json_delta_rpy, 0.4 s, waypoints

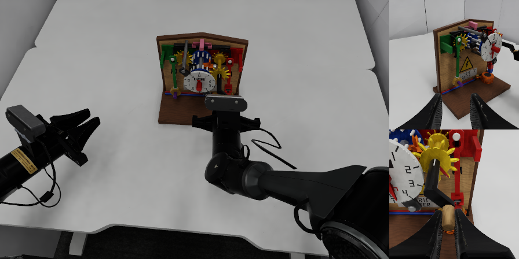R 405 -75 163, 94 4 -34, 4 -100 1, 9. L 296 203 220, 82 -54 -17, -55 -84 0, 24. Camera 16 -43 702, 50 5 -87, 10 -99 0

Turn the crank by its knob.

{"right": {"position": {"x": -0.6, "y": 0.4, "z": -1.5}, "rotation": {"roll": 0.6, "pitch": -0.2, "yaw": -0.4}, "grip": 0.32}, "left": {"position": {"x": 0.5, "y": 0.1, "z": -0.6}, "rotation": {"roll": 0.4, "pitch": 0.1, "yaw": -0.3}, "grip": 0.26}}
